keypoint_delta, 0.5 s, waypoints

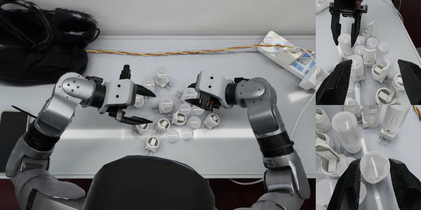R 83 647 169, -74 64 18, 24 1 97, 31. L -15 575 118, 88 47 -12, -12 -3 -99, 54. Camera 707, 0 98 21, 100 0 0

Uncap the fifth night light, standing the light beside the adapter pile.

R498411509502499507493500480 L500500500500501505499500496
